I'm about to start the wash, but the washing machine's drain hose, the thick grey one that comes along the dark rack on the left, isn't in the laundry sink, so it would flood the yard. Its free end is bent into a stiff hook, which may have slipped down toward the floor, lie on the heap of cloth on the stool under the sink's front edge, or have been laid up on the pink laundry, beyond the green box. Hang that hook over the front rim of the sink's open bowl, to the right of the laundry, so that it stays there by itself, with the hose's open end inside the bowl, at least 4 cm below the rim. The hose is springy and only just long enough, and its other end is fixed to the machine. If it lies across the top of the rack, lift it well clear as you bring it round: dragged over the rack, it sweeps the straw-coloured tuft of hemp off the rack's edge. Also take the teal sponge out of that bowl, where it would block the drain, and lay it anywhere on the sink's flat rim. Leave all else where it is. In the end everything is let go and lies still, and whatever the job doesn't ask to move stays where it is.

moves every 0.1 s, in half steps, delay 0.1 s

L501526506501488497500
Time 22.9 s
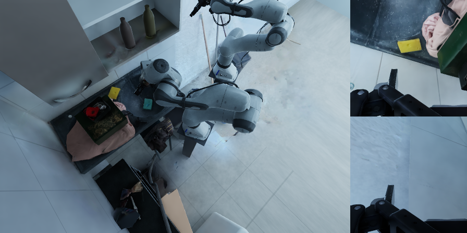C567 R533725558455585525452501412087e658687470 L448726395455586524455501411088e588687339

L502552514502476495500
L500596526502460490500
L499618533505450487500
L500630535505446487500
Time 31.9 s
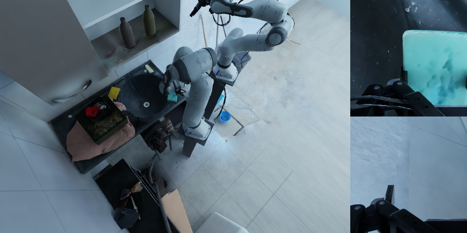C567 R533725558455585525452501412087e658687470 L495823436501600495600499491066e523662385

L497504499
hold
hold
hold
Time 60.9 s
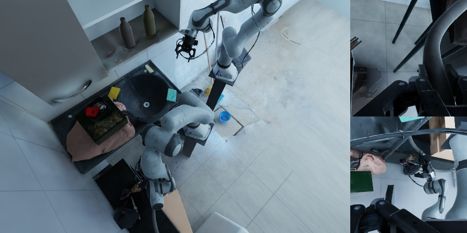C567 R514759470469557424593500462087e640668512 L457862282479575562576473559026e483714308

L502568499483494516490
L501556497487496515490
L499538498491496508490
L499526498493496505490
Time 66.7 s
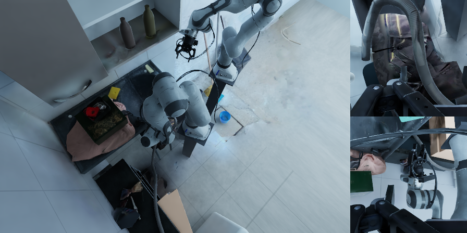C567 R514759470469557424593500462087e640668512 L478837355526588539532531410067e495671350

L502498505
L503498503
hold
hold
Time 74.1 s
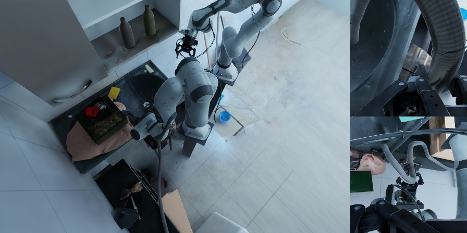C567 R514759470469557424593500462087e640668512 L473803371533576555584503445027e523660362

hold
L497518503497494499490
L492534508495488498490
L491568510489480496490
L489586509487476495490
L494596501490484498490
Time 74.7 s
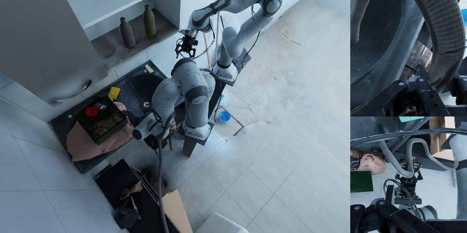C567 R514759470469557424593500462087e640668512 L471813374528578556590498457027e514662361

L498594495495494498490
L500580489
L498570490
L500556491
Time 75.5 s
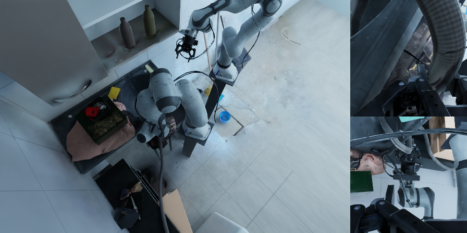C567 R514759470469557424593500462087e640668512 L471836374528579555591496459027e488673357

L503508492
L503506492
L503506492
L503506492
L503506492
L503504492
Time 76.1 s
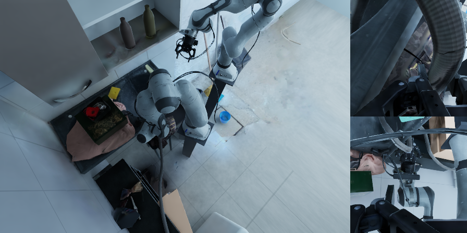C567 R514759470469557424593500462087e640668512 L471837374528579555591497459027e487674357

L501502493
L502500495
hold
hold
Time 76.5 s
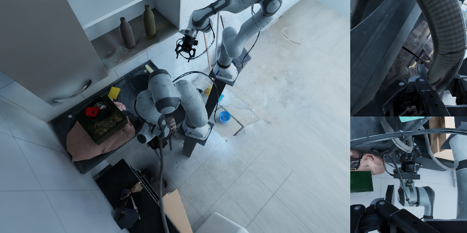C567 R514759470469557424593500462087e640668512 L471837373528579555591496459027e487674356

hold
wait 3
L502500499500500500526
L504500498500500500526
L507500497500500500526
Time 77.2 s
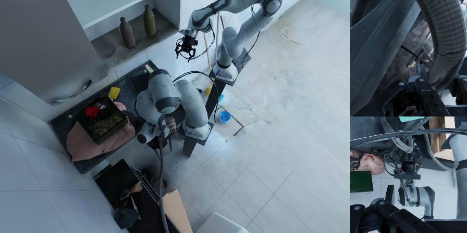C567 R514759470469557424593500462087e640668512 L472837372527579554591496460034e488674356

L511498500501502502518
L500470480501502502510
L487440460
L480412445
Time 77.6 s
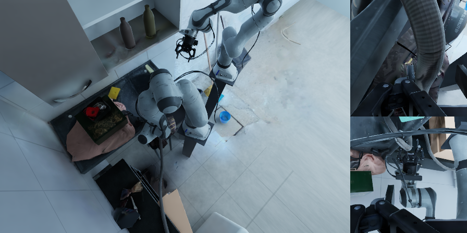C567 R514759470469557424593500462087e640668512 L471832367527580553591497459052e493671356

L484410444
L485414445
L482414444
L481410443
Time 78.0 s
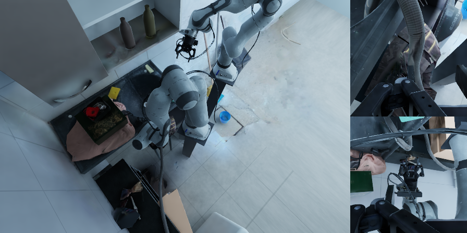C567 R514759470469557424593500462087e640668512 L467814355526580554591497459052e509664356

L483410442
L491448469
L498486495
L501512513
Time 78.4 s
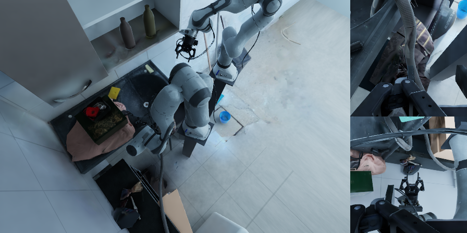C567 R514759470469557424593500462087e640668512 L466802347527580554591497459052e517661357

L496506506
L495498504
L497500503
L497500503
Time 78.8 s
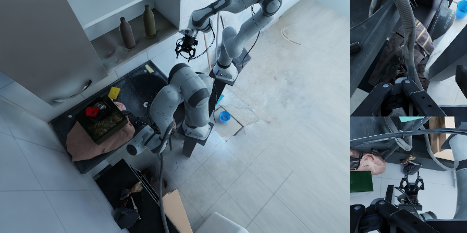C567 R514759470469557424593500462087e640668512 L466802347527580554591496459052e517661356

hold
hold
hold
hold
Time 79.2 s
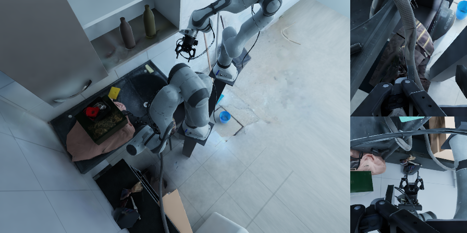C567 R514759470469557424593500462087e640668512 L465802348527579554591497459052e516662356

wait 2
R503510486504496498500
R504522474509494496500
R508548444518486492500
R510562424524482490500
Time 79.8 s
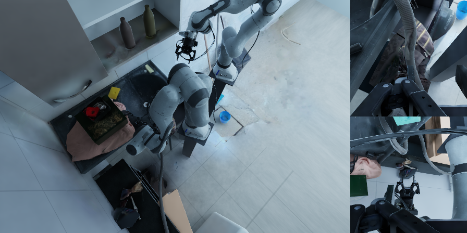C567 R515763465475563426595499468087e635666511 L465802348527579554591497459052e516662356

R516572408527482488500
R518572411529484492500
R528572414528486494500
R532574414529488496500
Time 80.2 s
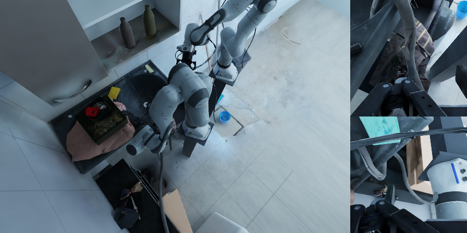C567 R520776449488576436598498479087e623662508 L465802348527579554591497459052e516662356

R536576417530488498500
R537574416529490501500
R541576423529490502500
R542580427530490504500
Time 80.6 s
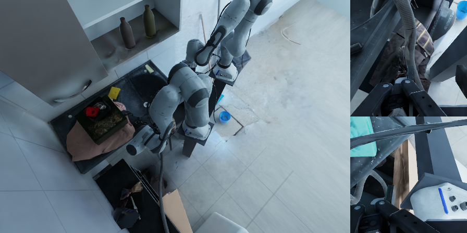C567 R529794430495589455599500490087e607660496 L465802348527579554591497459052e516662356

R544586435528490503500
R541588439524492505500
R541596454522492506500
R539602459520492506500
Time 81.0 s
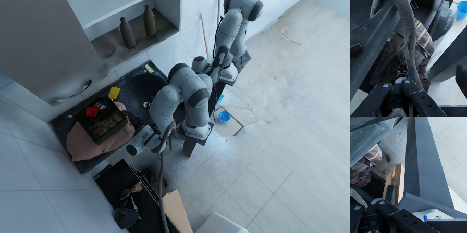C567 R539813418496596472600504498087e591664481 L465802348527579554591497459052e516662356

R535608476518494507500
R527612486517496508500
R519614498520498511500
R510614502523498514500
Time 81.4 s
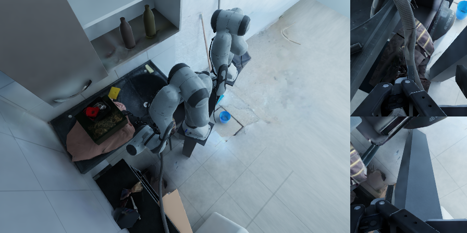C567 R546833415493598483600508502087e579675463 L465802348527579554591497459052e516662356

R498614510524498520500
R494616516523498527500
R479616527520498531500
R473614523518496531500
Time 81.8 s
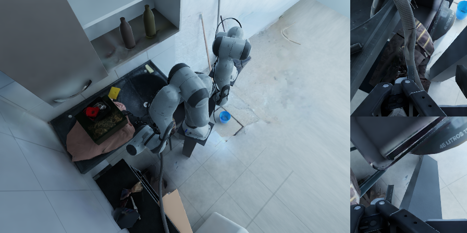C567 R546861420476597501597524507087e586700435 L465802348527579554591497459052e516662356

R466610517515496530500e580646419
R458608518513496529500e588654437
R448604512508496527500
R442602508504494524500
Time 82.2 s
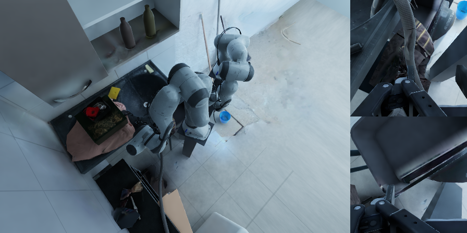C567 R539883424457590509590542514087e598730422 L465802348527579554591497459052e516662356

R420586496503490521500
R408572484501488517500
R417542475499486513500
R429528472500486509500
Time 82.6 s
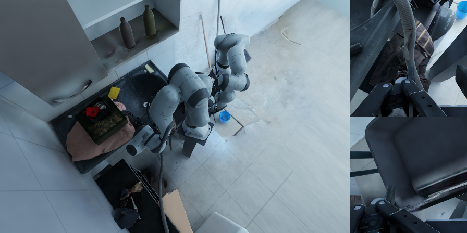C567 R524897424446584507583552520087e601752421 L465802348527579554591497459052e516662356

R454512479500490504500
R471506484501494502500e500516504
R490502493e509508500
hold
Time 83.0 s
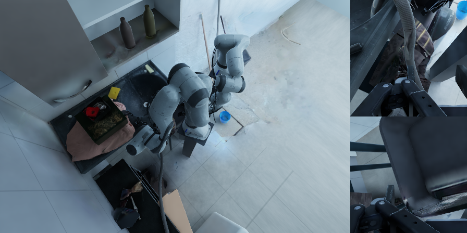C567 R515900420443582504580554526087e598759422 L465802348527579554591497459052e516662356

hold
R501498497
R499498498
R501498497
hold
R489498490501494502500
R475498483502490504500
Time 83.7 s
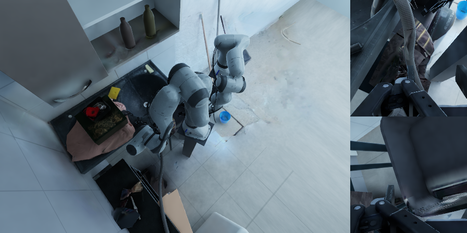C567 R515900420442582504579555526087e599759422 L465802348527579554591497459052e516662356

R463498475502486505500
R460500474502484505500
R465500476502486505500
R467502479502488504500
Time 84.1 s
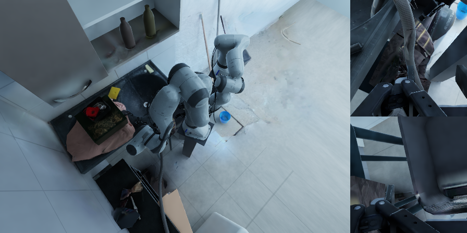C567 R508899415439579499574557535087e598761423 L465802348527579554591497459052e516662356

R475502483503492501500
R478502485501494502500
R481500486
R484504488501496502500
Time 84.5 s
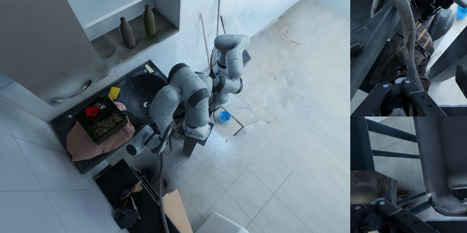C567 R503898412438578497571558539087e596763423 L465802348527579554591497459052e516662356

R482504488503496501500
R479500487501494502500
R486500489
R490502491
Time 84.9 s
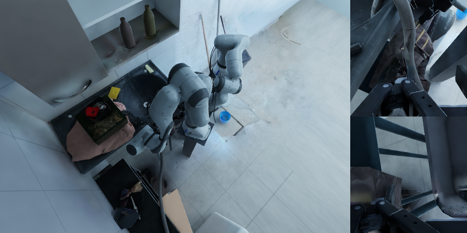C567 R500898409437578496570559542087e595765424 L465802348527579554591497459052e516662356

R488502492
R487500490502496499500
R485500491
R488502492500498500500
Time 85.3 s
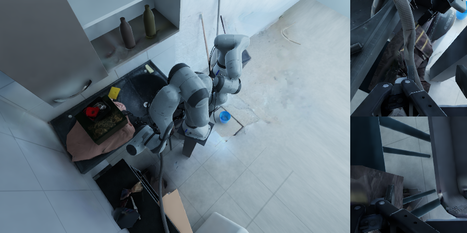C567 R498898408437578495569558543087e594765424 L465802348527579554591497459052e516662356

R493502494
R497502497
hold
hold
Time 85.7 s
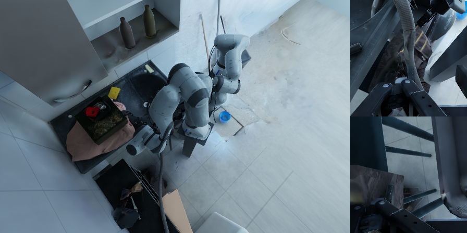C567 R497898407437578495569558543087e593765424 L465802348527579554591497459052e516662356

hold
R492500497503496501500
R489500494505494502500
R488500492504494500500
R490500491504494500500
R490500491504494500500
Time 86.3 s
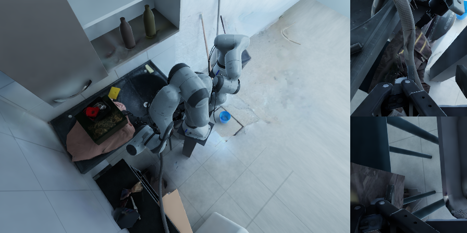C567 R495898406437577495567558547087e593766425 L465802348527579554591497459052e516662356

R489500494
R496502495
hold
hold
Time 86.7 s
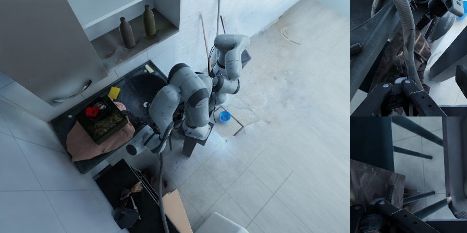C567 R494898405437577495566557549087e593766425 L465802348527579554591497459052e516662356

hold
R513502510499504498500
R526502519497508497500
R548502534496516495500
R561500539494520496500
R544498526497512497500
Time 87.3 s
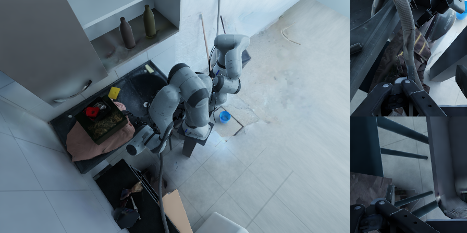C567 R500899410438579498571557542087e594764424 L465802348527579554591497459052e516662356

R542500527497512497500
R545502537493518494500
R541500530496514495500
R542494521497512497500
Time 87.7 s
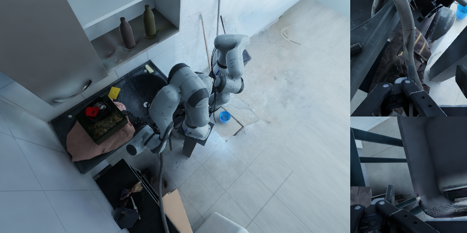C567 R509900416441580501576556533087e598762423 L465802348527579554591497459052e516662356

R538496523498514495500
R546496526498512495500
R528494514499506498500
R518494512499504498500
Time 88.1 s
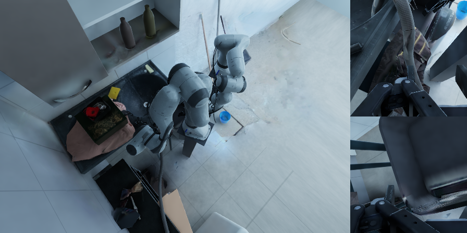C567 R516899420443582504580554525087e600758422 L465802348527579554591497459052e516662356

R521494508499506498500
R526492510498506496500e514482496
R523490507
R519494509501504497500
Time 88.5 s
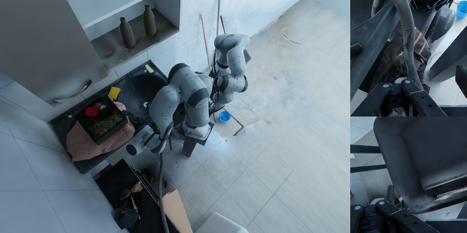C567 R520899422444583505582553522087e602756421 L465802348527579554591497459052e516662356

R512494508
R514494503
R515494504499502498500
R514494507
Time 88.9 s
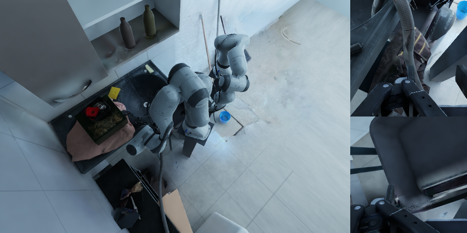C567 R523898423445583506582553521087e604754421 L465802348527579554591497459052e516662356

R508496503
R503498503
R503498503
R503498501
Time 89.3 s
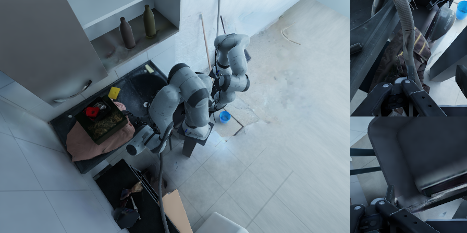C567 R524897423445584506583552520087e604754421 L465802348527579554591497459052e516662356

hold
hold
hold
hold
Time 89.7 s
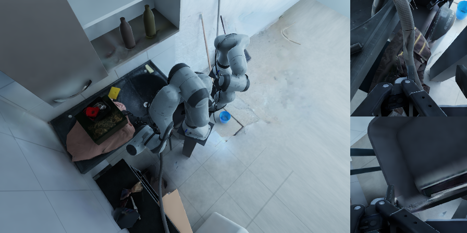C567 R524897423446584506583552520087e603753421 L465802348527579554591497459052e516662356

hold
hold
hold
hold
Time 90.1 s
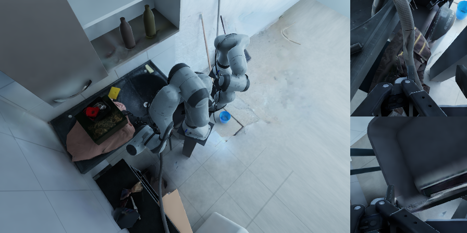C567 R524897423446584506583552520087e603753421 L465802348527579554591497459052e516662356

hold
hold
hold
hold
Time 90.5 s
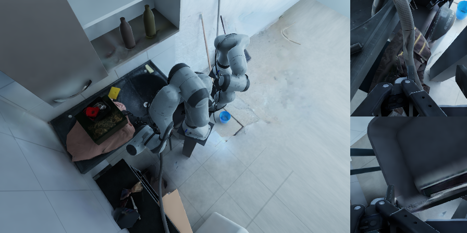C567 R524897423446584506583552520087e603753421 L465802348527579554591497459052e516662356

hold
hold
hold
hold
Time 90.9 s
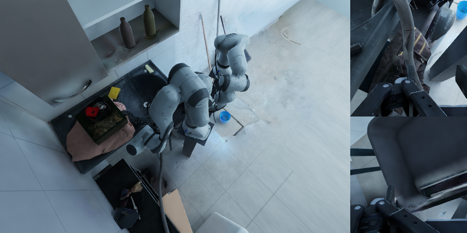C567 R524897423446584506583552520087e603753421 L465802348527579554591497459052e516662356

done
